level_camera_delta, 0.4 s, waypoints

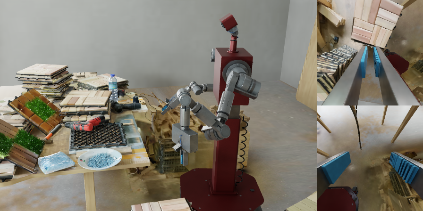R 36 922 2402, -72 70 3, 5 2 100, 74. L 116 782 1391, 1 100 0, -50 1 86, 11. Base. Camera 868, 0 34 94, 100 0 0

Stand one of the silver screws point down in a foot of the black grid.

R500500500 L500500500500500500499 B520498478
